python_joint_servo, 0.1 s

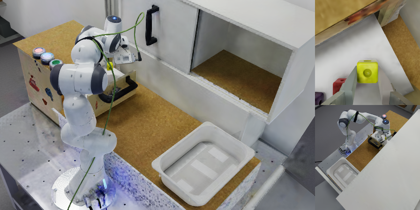R joints 27 -15 7 -127 13 122 13, 322 -406 186, 25 -8 -97, -47 -88 -5, 34. Camera -920 620 1294, 49 -58 -65, -73 -68 5
arm.servo_j([0.479, -0.256, 0.120, -2.216, 0.223, 2.136, 0.233])
arm.gripper.move(0.034)

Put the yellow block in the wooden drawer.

arm.servo_j([0.470, -0.285, 0.139, -2.338, 0.188, 2.263, 0.269])
arm.gripper.move(0.023)
